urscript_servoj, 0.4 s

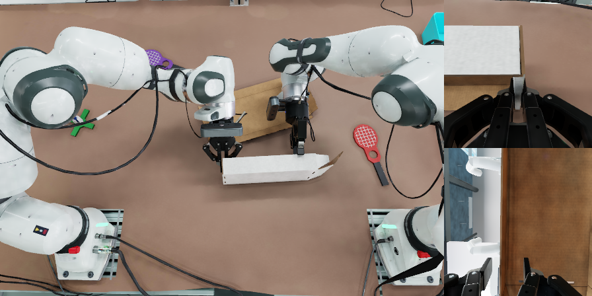R joints 31 52 0 -93 38 61 -70, 223 -179 138, -100 3 0, 0 2 -100, 44. L joints -17 42 -35 -108 -18 108 136, 193 61 86, -79 -1 -61, -4 100 3, 10. Camera -65 22 1036, 33 4 -94, 1 -100 -4
servoj([0.5470, 0.9048, -0.0059, -1.6165, 0.6658, 1.0666, -1.2219]) # right
rq_move(127) # right
servoj([-0.2938, 0.7253, -0.6113, -1.8871, -0.3177, 1.8890, 2.3747]) # left
rq_move(227) # left

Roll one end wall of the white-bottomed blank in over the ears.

servoj([0.5502, 0.8731, -0.0074, -1.6421, 0.6590, 1.0743, -1.2068]) # right
servoj([-0.2388, 0.3760, -0.6918, -2.2630, -0.3877, 2.1529, 2.4009]) # left
rq_move(254) # left
